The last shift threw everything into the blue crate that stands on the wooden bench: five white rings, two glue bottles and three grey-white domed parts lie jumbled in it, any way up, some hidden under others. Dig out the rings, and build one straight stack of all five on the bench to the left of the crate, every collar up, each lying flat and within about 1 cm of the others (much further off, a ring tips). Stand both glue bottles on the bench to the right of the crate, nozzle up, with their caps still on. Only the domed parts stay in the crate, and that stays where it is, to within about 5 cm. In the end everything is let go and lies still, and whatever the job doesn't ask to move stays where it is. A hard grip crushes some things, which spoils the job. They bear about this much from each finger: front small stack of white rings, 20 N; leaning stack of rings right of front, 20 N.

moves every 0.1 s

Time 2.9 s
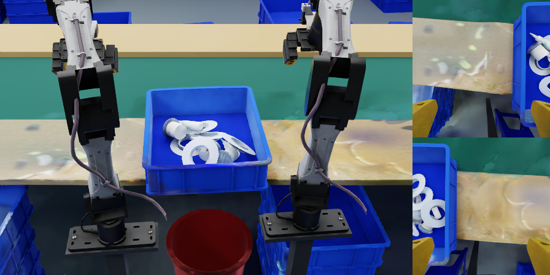C536 R567639522497589545600500507094 L429640510496589546600500510094

R492505499499501501464
R483510498498501501464
R463521496495504503484
R449526494493507505500
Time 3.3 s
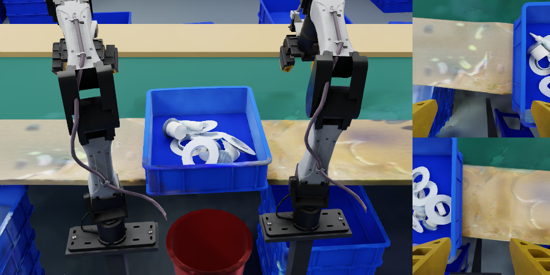C536 R561644522495591540600501509059 L429640510496589546600500510094

R440530491490512505500
R440532491489517505500
R439536493488521502500
R439540494486524499500
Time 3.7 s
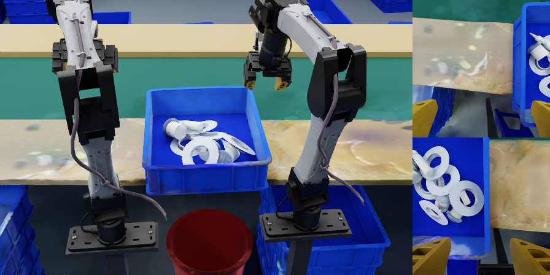C536 R535657517494597524600506503059 L429640510496589546600500510094

R438541495489525495500
R439540496492525492500
R438538497497524489500
R436535500502523488500
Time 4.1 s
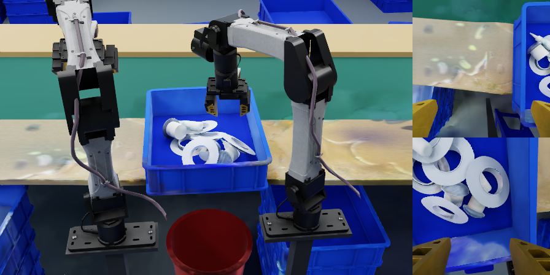C536 R515672512507599510599494490059 L429640510496589546600500510094

R434532502508521489500
R433533503511519490500
R440532504513516492500
R446530504513514494500
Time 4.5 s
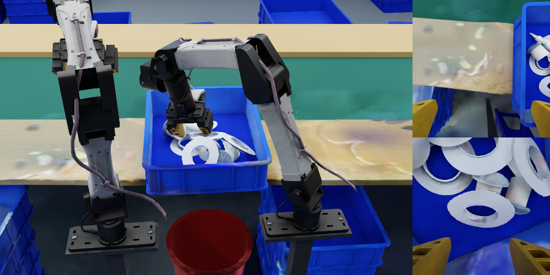C536 R491689509524596512595480475059 L429640510496589546600500510094

R464520507512511497500
R477511509510508499500
R488500510508505501500
R491495509507503502500
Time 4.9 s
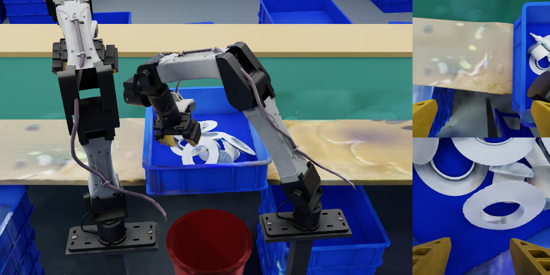C536 R485695509529595515592477468059 L429640510496589545600500510094

R492494507506502502500
R492494507505501501500
R492494507505500501500
R491495506505500502500
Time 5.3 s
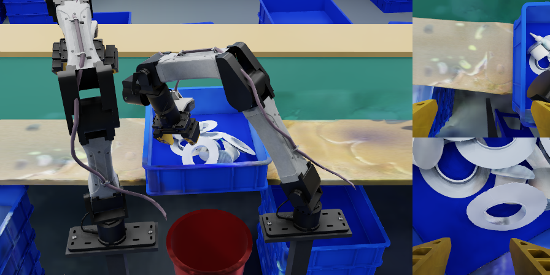C536 R484694510528595517592479466059 L429640510496589545600500510094

R495497504503500501500
R497498503
R498499502
hold
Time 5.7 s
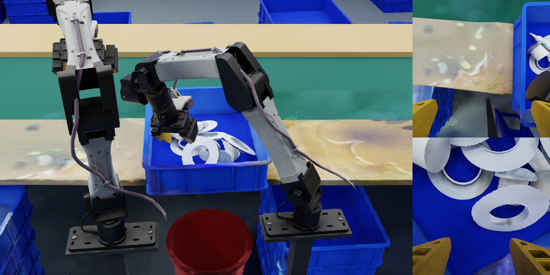C536 R483693511527594519592480466059 L429640510496589545600500510094

hold
hold
R502505500
R503509501
R507517501
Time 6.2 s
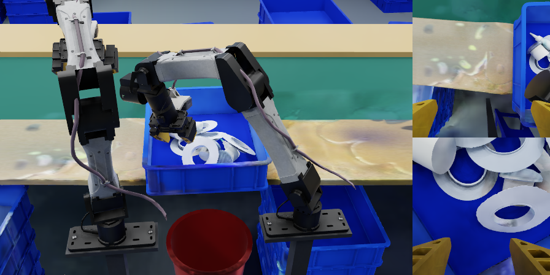C536 R481694512525595520592483465059 L429640510496589545600500510094

R514525500498500497500
R518529500497500496500
R519528501497499496500
R519525502497500496495
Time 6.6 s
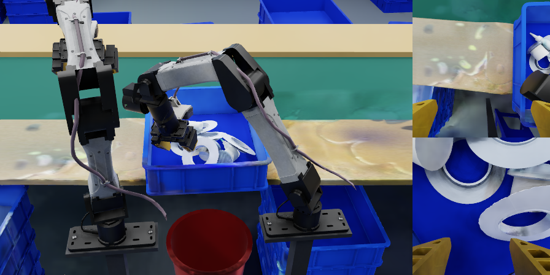C536 R482702512524595521592484465057 L429640510496589545600500510094

R519523502497500496495
R517520501497499496495
R517518500497499496495
R516515499497499496495
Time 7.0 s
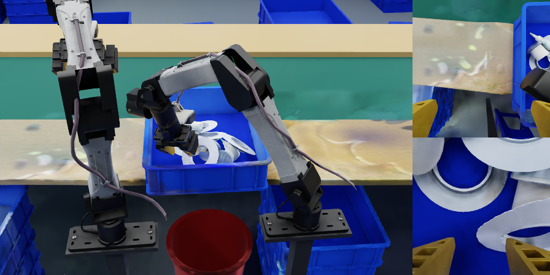C536 R484706513524595521592484465050 L429640510496589545600500510094

R515512499497500496495
R514509499497500496495
R513508499498500497500
R513508499498499497495
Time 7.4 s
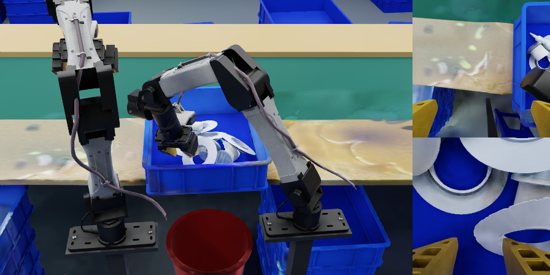C536 R484707513524595521592484465043 L429640510496589545600500510094

R513507498497499497495
R513505498497500497495
R509503499498500498495
R505502499499500499495
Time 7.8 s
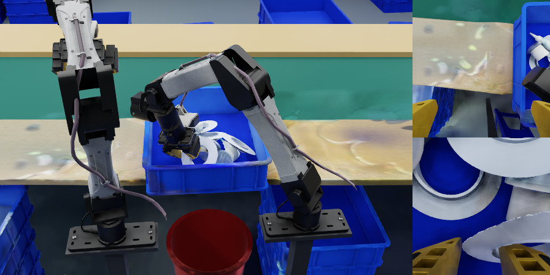C536 R487709513527594519592481466035 L429640510496589545600500510094

R502500499499500499495
R501499499500500500495
R500499500500500500495
hold
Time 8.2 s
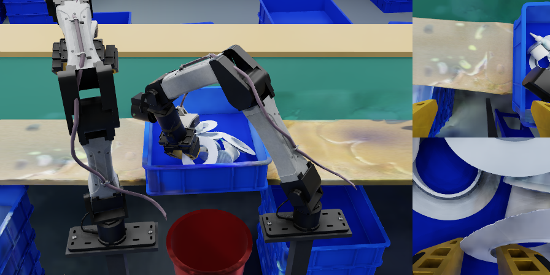C536 R487709513527594519592480466030 L429640510496589545600500510094

hold
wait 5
R499496500500500500495 L506503504498499497500
R499493500500500500508 L512506509497498494500
R498481501502498504500 L525512518492496483500
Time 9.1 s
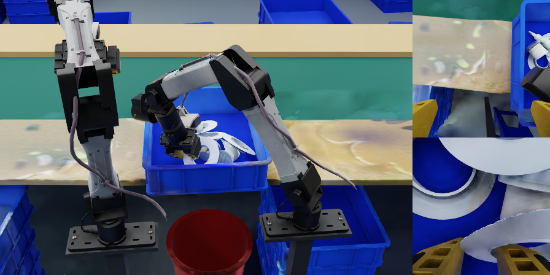C536 R489709512529594518592478467030 L430642511499591542599497510094

R495469503504496507500 L535514524489492474500
R494454504509488517500 L542512529487489465500
R494445503514480526500 L546510528485488460500
R496445502516474530500 L547507527485487457500
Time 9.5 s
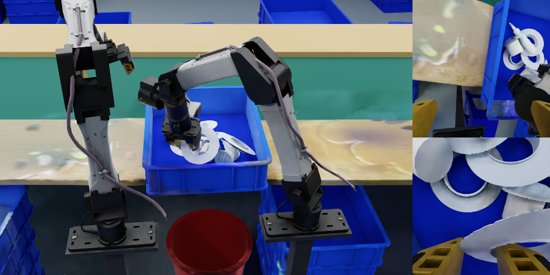C536 R486697514506595531597502476030 L440650519525594526592469523094

R498451499515470529500 L549506526485486456500
R496462498514468527500 L550505525484486455500
R493468497514466526500 L551504524483486455500
R488470497514464527500 L553506522484487456500
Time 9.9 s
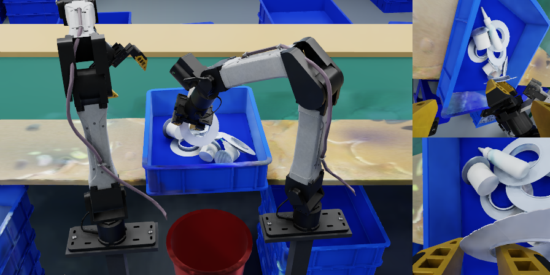C536 R485683518463581545592539507030 L453656527558580516569441542094

R485470496515463528500 L555509520484487458500
R482470495515462528500 L548508513486490466500
R479471493516461529500 L539505507487493473500
R476469491516460530500 L524499503491495482500
